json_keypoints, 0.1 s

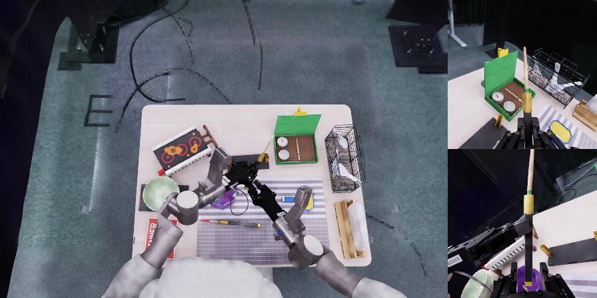R 374 -123 149, 83 53 -19, 30 -70 -64, 31. L 422 -128 190, 54 -80 -28, -73 -60 31, 11. Camera 74 -17 1281, 35 -1 -94, -1 -100 1
{"right": {"points": [274.6, -187.0, 172.3, 365.8, -105.2, 165.7, 381.4, -141.2, 132.9]}, "left": {"points": [357.8, -32.4, 224.2, 410.7, -137.2, 194.9, 433.3, -118.5, 185.2]}}

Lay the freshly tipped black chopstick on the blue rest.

{"right": {"points": [288.5, -178.8, 170.2, 381.6, -100.4, 162.0, 394.9, -131.4, 134.2]}, "left": {"points": [357.8, -32.4, 224.1, 414.7, -133.9, 193.1, 429.3, -121.8, 186.9]}}
